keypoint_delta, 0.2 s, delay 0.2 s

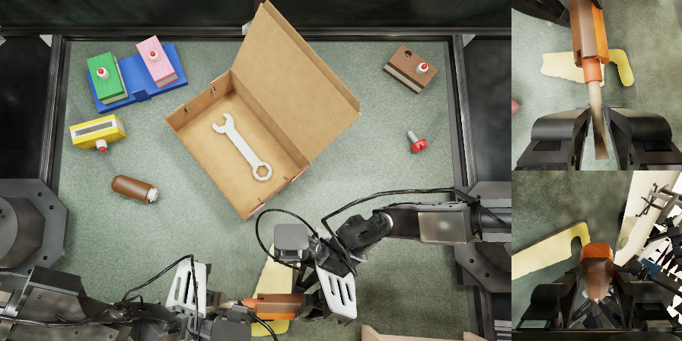R 67 607 -116, -50 62 -60, 0 -70 -72, 36. L -55 604 -114, 50 87 -5, -14 2 -99, 11. Camera 712, 0 98 18, 100 0 0

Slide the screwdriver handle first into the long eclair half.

R500500500500475474500525526 L515498501503500509500501488
